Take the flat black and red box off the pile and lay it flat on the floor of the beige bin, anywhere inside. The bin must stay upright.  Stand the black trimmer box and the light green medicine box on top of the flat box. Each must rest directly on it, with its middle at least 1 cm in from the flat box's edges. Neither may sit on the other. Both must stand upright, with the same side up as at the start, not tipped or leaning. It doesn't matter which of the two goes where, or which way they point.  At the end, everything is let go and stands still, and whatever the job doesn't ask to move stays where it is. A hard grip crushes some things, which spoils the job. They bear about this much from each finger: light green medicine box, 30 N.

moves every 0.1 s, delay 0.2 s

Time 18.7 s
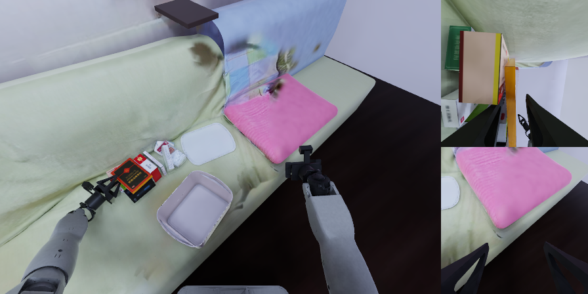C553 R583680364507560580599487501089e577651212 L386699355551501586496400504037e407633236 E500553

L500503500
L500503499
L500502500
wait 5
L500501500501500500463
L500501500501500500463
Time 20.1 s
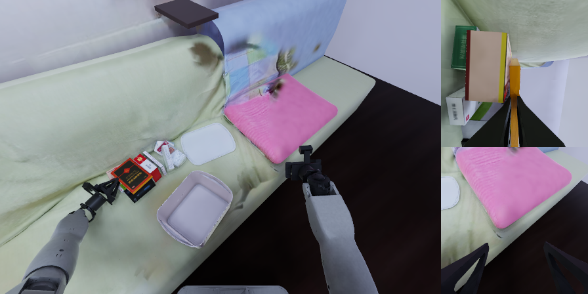C553 R583680364507560580599487501089e577651212 L386701354551502586497400505009e407633236 E500553

L499493500
L499487499
L500475496
L500469493
L512459488
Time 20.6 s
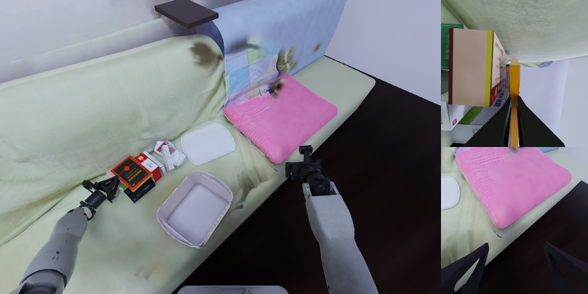C553 R583680364507560580599487501089e577651212 L387697356551503586497400505009e406634232 E500553

L523454484e480494442
L543464480495501504493e481492435
L557477475489501509493e486492434
L569485473487500511493e496495437
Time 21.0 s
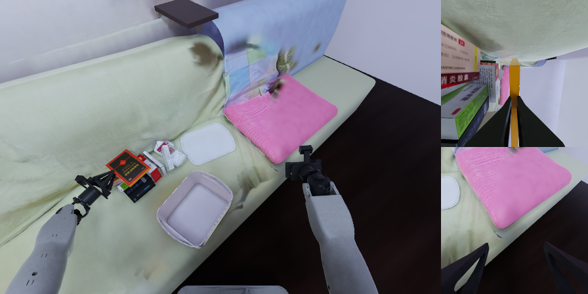C553 R583680364507560580599487501089e577651212 L389683354550501587496400504008e403634219 E500553

L579488471486500512493e504498442
L585491470485500512493e511502449
L585492470486500511493e517505457
L580491473487499510493e520507467
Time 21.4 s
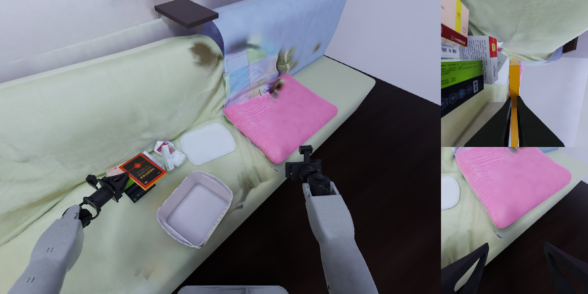C553 R583680364507560580599487501089e577651212 L411677347548523585511403520008e401632199 E500553

L572491476489500508493
L565492480490500508493
L561492482490499510493
L555491485491499509493
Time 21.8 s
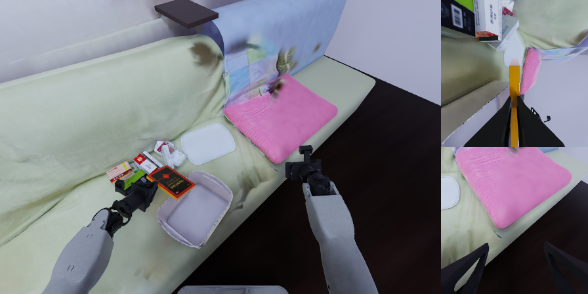C553 R583680364507560580599487501089e577651212 L442676336542547578525412540008e408635187 E500553

L552490488493500506493e527515502
L539492493495500505493e525514503
L531493495496499504493
L522495496497499503493
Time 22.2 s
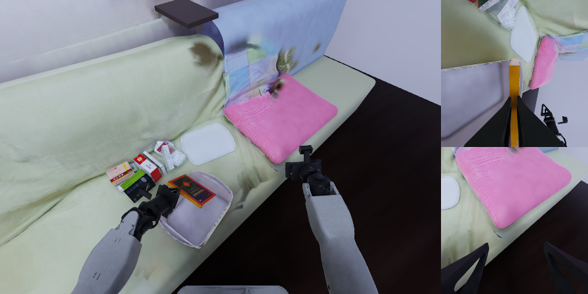C553 R583680364507560580599487501089e577651212 L463675329535562570535422552008e414638186 E500553

L513496499498499502493
L505497501
L501498501
hold
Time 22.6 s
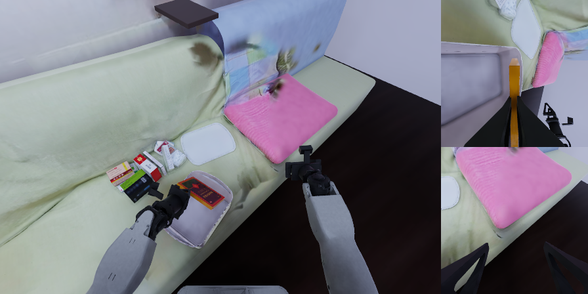C553 R583680364507560580599487501089e577651212 L471674327532567567538426556008e420641188 E500553

hold
hold
hold
hold
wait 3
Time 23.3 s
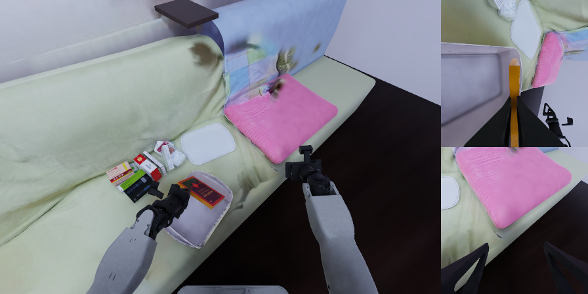C553 R583680364507560580599487501089e577651212 L471673327531567567538426556008e420641188 E500553

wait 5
L502510503497501503493
L504519505494501505493
L506530510491500507493
L507536513489500509493
L507534512491500507493
L505528511494500504493e502505523
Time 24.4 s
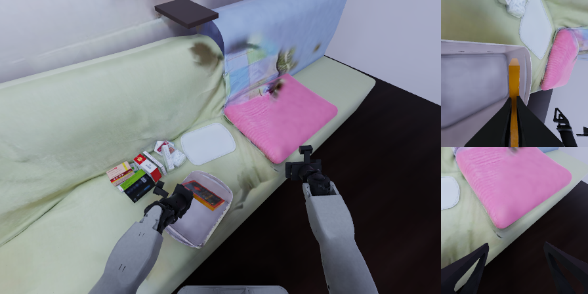C553 R583680364507560580599487501089e577651212 L472682328526576560544436563008e421643194 E500553

L500523507497499502493e497501514
L498522503
L497517502
L499514500
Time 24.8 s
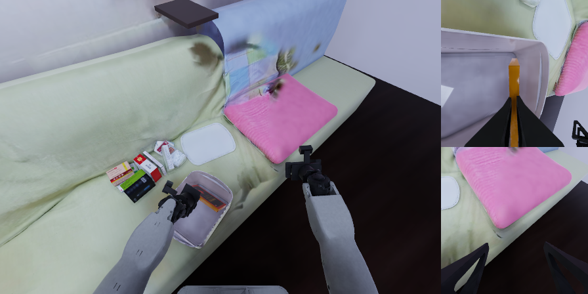C553 R583680364507560580599487501089e577651212 L475692331522582554548443567008e424645201 E500553

L500510500
L500507500e492498504
L500505500e492498503
L498503501
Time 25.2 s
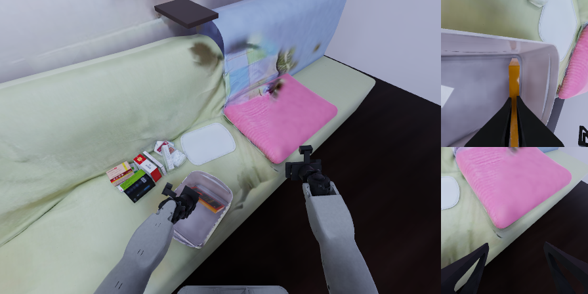C553 R583680364507560580599487501089e577651212 L474697331521582553547444568008e423645202 E500553

L497502502
L499502501
L499502501
L499502501
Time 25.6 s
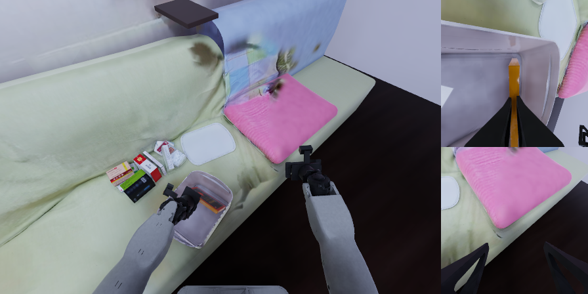C553 R583680364507560580599487501089e577651212 L475697331521582554547443568008e422644202 E500553

hold
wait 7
L500503499501499501540
L499504498502498502540
L500507498503497504540
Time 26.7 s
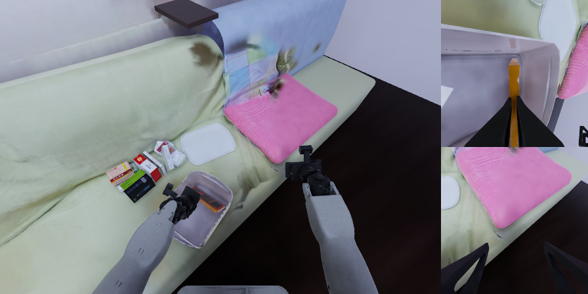C553 R583680364507560580599487501089e577651212 L474697332521582554547443568012e422644202 E500553

L502509497504496505540
L504513495504495506540
L504516494504494507526e508503494
L503518495503494507509
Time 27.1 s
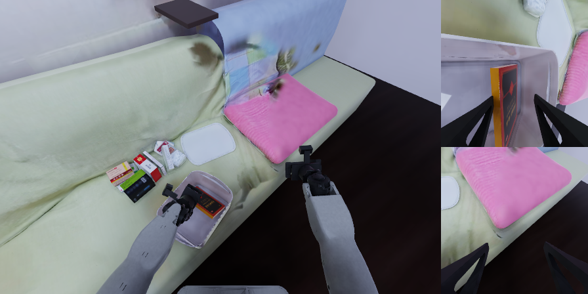C553 R583680364507560580599487501089e577651212 L473699333512580559547443567072e423645202 E500553

L502518496503495507500
L501517496501496507500
L500517495500497507500
L498513492497498505500
